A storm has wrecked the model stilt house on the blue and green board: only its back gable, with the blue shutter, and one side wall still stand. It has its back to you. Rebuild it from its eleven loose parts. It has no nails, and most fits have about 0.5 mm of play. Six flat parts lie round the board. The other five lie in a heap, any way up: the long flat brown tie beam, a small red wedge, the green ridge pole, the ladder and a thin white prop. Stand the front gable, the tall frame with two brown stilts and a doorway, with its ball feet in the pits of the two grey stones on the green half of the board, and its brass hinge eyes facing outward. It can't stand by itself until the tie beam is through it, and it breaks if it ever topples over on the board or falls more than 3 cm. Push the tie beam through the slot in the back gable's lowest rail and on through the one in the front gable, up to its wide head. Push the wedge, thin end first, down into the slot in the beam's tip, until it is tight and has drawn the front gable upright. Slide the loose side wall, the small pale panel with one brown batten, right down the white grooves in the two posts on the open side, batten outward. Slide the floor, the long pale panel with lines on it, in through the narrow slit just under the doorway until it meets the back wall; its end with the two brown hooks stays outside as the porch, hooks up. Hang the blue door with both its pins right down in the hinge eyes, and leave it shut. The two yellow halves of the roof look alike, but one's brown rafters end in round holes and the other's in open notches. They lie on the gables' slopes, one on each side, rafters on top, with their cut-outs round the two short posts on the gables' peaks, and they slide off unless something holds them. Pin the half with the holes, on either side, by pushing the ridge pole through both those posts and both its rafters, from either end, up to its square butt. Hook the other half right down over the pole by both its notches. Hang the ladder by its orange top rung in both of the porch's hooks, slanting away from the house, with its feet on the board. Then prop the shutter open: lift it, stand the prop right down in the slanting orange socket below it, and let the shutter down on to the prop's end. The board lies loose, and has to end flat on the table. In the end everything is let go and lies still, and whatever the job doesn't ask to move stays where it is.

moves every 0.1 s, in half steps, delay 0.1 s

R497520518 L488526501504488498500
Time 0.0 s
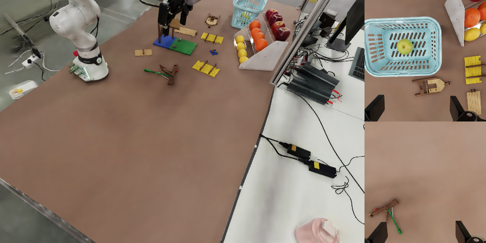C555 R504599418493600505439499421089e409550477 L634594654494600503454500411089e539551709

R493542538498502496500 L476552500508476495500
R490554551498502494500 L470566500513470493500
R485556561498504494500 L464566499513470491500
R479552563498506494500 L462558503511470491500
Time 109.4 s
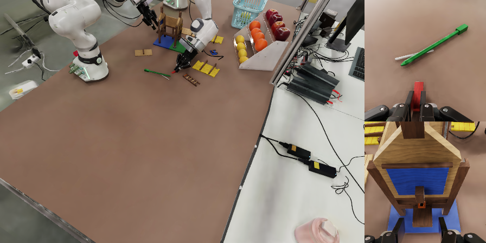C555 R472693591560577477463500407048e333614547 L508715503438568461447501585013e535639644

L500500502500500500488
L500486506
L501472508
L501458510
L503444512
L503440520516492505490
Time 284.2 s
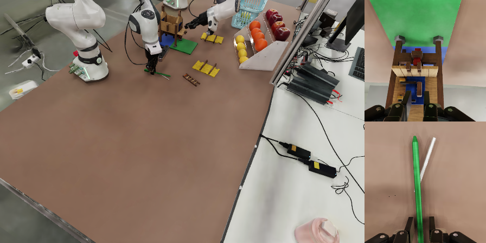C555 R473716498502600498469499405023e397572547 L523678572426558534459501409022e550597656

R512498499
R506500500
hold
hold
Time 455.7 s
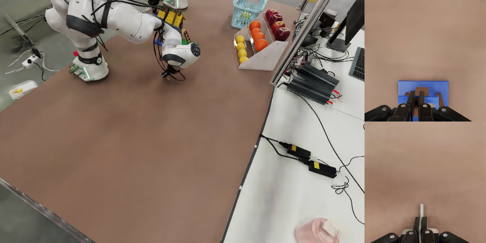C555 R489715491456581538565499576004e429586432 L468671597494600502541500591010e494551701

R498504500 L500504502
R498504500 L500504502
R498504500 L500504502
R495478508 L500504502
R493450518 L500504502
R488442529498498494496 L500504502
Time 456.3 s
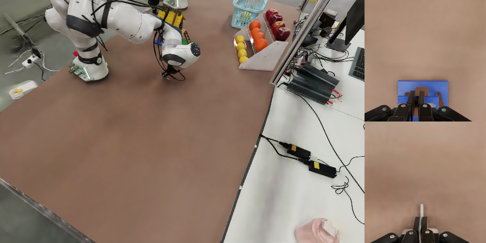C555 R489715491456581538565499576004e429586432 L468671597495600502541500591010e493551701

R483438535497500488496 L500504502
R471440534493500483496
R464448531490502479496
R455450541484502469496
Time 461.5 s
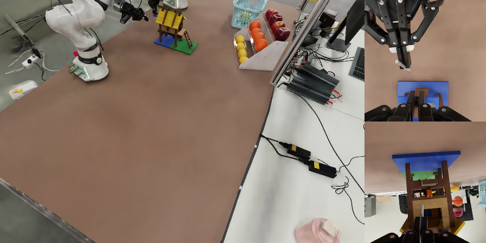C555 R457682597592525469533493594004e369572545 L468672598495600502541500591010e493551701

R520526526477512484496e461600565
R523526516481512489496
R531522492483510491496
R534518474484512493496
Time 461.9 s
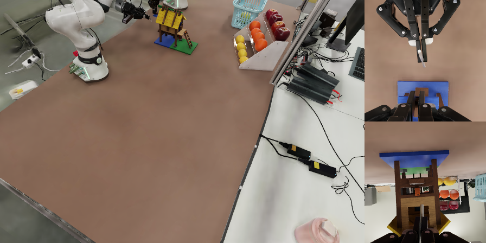C555 R458683605593518467534495594004e364581552 L468672598495600502541500591010e493551701

R529516464486512495496
R529516460488512497496
R529518458488510499496
R529518458488510499496
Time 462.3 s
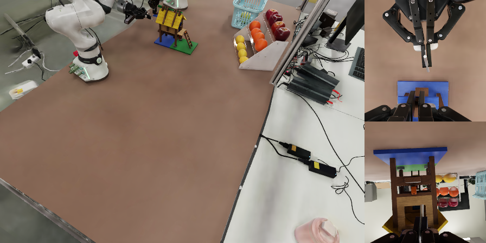C555 R461683605593515466535496594004e364584553 L468672598495600502541500591010e493551701

R531522458488510499496
R533524456488508501496
R531526456488508501496
R529526458490508501496e505518512
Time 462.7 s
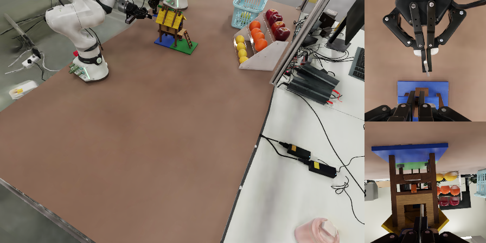C555 R463682604593514466535495593004e364584553 L468672598495600502541500591010e493551701

R529528458490508501496
R527528460490506503496
R521528459490506503496
R517528461488506503496
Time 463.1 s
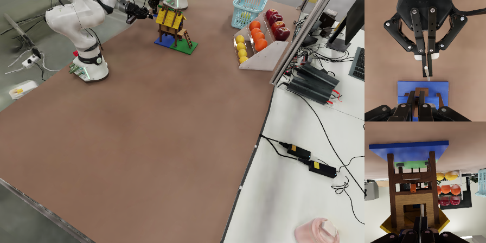C555 R465682603593514465536495593004e364585554 L468672598495600502541500591010e493551701

R517528461488506503496
R515528461488506503496
R515528461490506501496
R514526467492506501496
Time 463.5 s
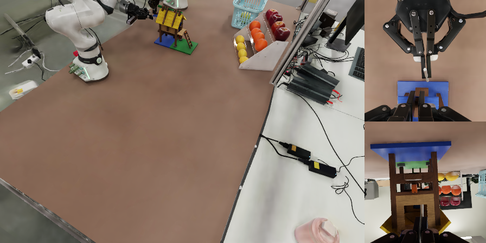C555 R465683602593513464536498593004e364585554 L468672598495600502541500591010e493551701

R512520477494506502496
R507512488
R500504498
R496500504
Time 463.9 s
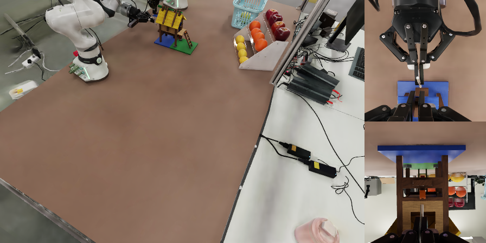C555 R467685598592512462538501592004e364587555 L468672598495600502541500591010e493551701

R495498508
R495498508
R496498506
R498498502
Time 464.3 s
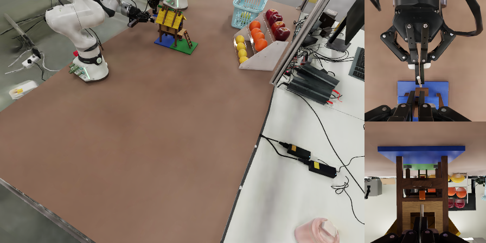C555 R467685599592513462538501592004e364587555 L468672598495600502541500591010e493551701

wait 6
R498496498
R498496500
R498496500
R508496495
R521496490
R529496484
R537496483
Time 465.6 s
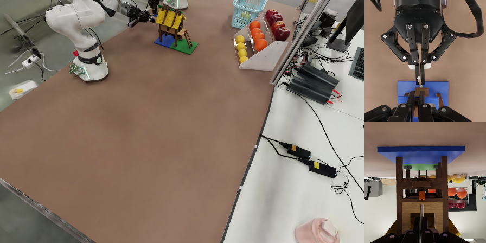C555 R468686598591513461539501592004e365587555 L468672598495600502541500591010e494551701

R529496488
R529498490
R527498492
R527500492
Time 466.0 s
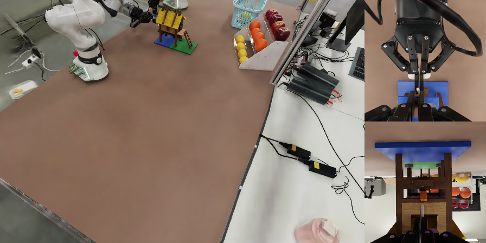C555 R471685596590512459541501591004e367587556 L468672598495600502541500591010e494551701

R523500494
R523502494
R523500494
R523500494
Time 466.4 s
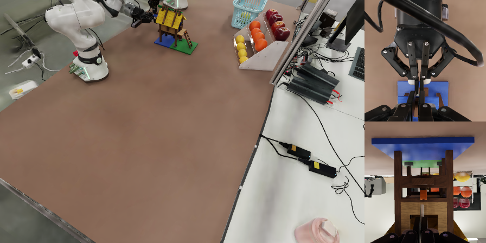C555 R474685595590512459541501591004e368587556 L468672598495600502541500591010e494551701

R525500492
R521502494
R516504495
R512504497
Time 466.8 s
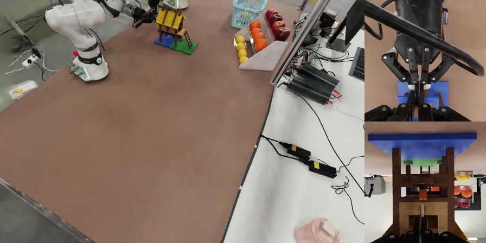C555 R475684594590512459541501591004e368586556 L468672598495600502541500591010e494551701

R510504499
R508504499
R508504499
R506502496
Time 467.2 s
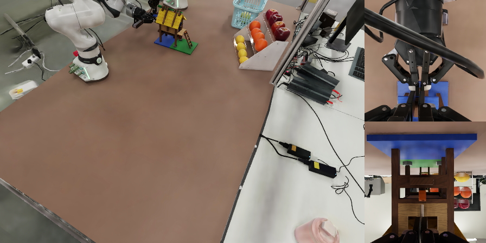C555 R476685594591512460540502591004e369586556 L468672598495600502541500591010e494551701

hold
hold
R496496502
R496496504
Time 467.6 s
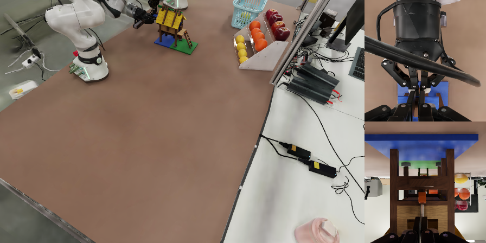C555 R477685594591513461539501592004e369585556 L468672598495600502541500591010e494551701

R498498502
hold
hold
hold
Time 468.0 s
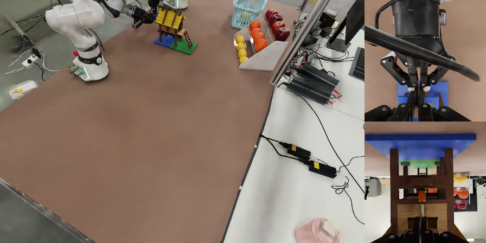C555 R477685594592513462538501592004e368585555 L468672598495600502541500591010e494551701

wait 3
R502502502500502500496
R502504500
R502506500
R502506500
R504508500
R504510500
R504512500
R502512500
R502512502
R500512502
R500512504
R500512504
R498514504
R498514504
R496514506
R496514506
R496516506
R498516504
R498516504
R498514504
R498514506
R498514506
R498512506
R500510504
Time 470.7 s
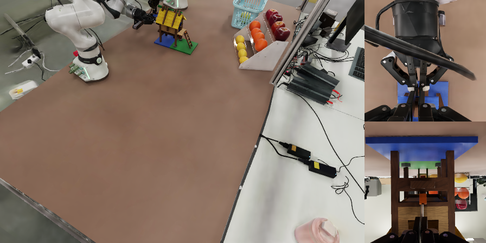C555 R476686594592513462538501592004e368587556 L468672598495600502541500591010e494551701

R502506502
R500504500
R500502500
hold
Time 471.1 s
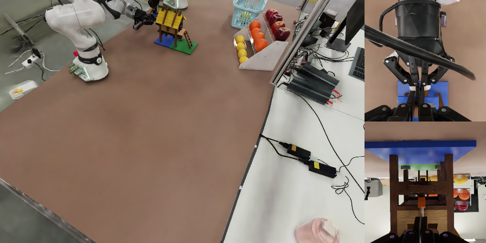C555 R477687594591513461539500592004e368587557 L468672598495600502541500591010e494551701

R496496502
R496496502
R496496500
R496496500
R496496500
R496496500
R496496500
R500500500
R502506498
R502506498500500502496
R504506498500500504496
R504506496502500506496
R506508496503500510496
R506508496505500512496
R508508497505500516496
R508508495507500519496
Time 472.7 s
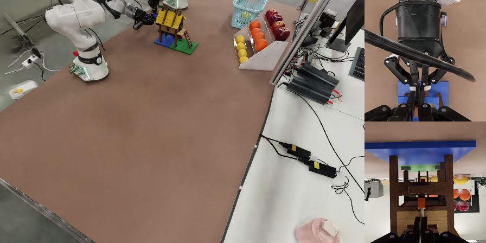C555 R477687594591514461540500592004e369587557 L468672597495600502541500591010e494551701

R508508495507498519496
R508510495505498516496
R508510495501498514496
R508510495499496512496
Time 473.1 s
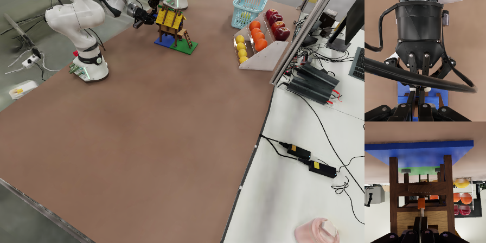C555 R477687594590519460541498591004e370585556 L468672597495600502541500591010e494551701

R508510495499496510496
R508510495499496510496
R506508496499496508496
R504502498500498506496
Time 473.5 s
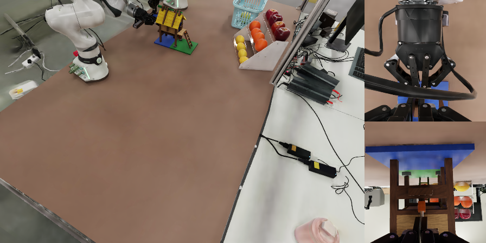C555 R478688594589521461540500591004e371584555 L468672597495600502541500591010e494551701

hold
hold
hold
hold
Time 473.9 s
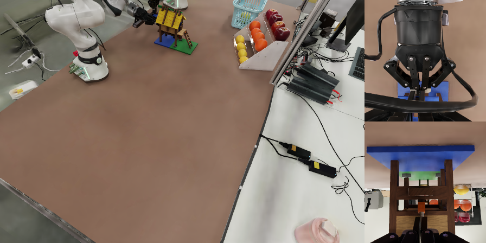C555 R478689594589524461540501592004e372582554 L468671597495600502541500591010e494551701

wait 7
R500498500
R500498500500500500518
R500498500500500500518
R500498500500500500517
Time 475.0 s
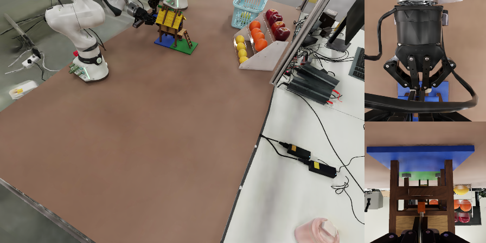C555 R478689593589524461540501592010e372582554 L468671597495600502541501591010e494551701

R500496500500500498507
R500494502
R500494502
R500494502
R500496502
R500496502
R500496502
R498496502
R483492509
R469490514
R448484524
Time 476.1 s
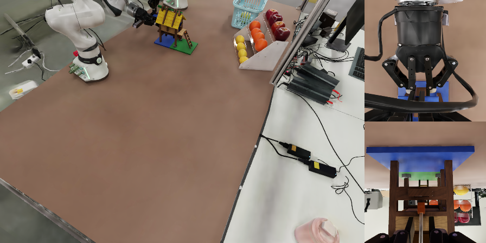C555 R477689594589524462539501592022e371582554 L468671597494600502541501591010e493551701

R436480525
R430480523
R445486512500506502500
R453488507500506504500
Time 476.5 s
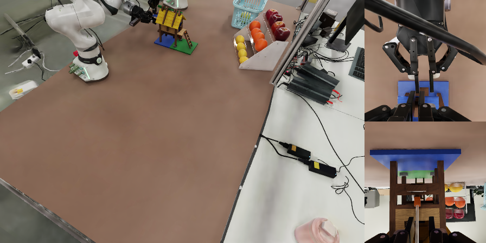C555 R470686599591522465537499593022e368582553 L468671597494600502541501591010e493551701

R460490501498508504500
R462490501498508504500
R462490501498508506500
R464492501498506506500
